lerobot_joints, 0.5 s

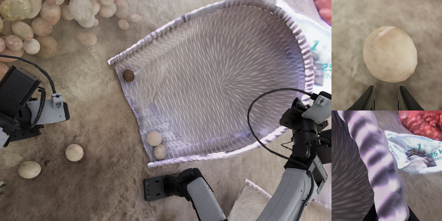R joints -54 55 61 -25 -11 -34, 221 -561 350, 70 -64 -32, -46 -75 48, 21. L joints -32 96 39 -10 24 43, 237 81 15, 9 -54 -84, -99 -17 1, 24. Camera 156 194 721, 10 -58 -80, -9 -81 58
{"right_j1.pos": -54.0, "right_j2.pos": 54.9, "right_j3.pos": 61.2, "right_j4.pos": -25.1, "right_j5.pos": -11.2, "right_j6.pos": -34.2, "right_grip.pos": 22, "left_j1.pos": -31.9, "left_j2.pos": 96.1, "left_j3.pos": 39.4, "left_j4.pos": -10.0, "left_j5.pos": 24.3, "left_j6.pos": 42.8, "left_grip.pos": 25}

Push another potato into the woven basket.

{"right_j1.pos": -53.7, "right_j2.pos": 54.8, "right_j3.pos": 60.6, "right_j4.pos": -25.1, "right_j5.pos": -12.2, "right_j6.pos": -35.0, "right_grip.pos": 0, "left_j1.pos": -37.0, "left_j2.pos": 96.6, "left_j3.pos": 38.9, "left_j4.pos": -4.3, "left_j5.pos": 20.2, "left_j6.pos": 33.0, "left_grip.pos": 25}
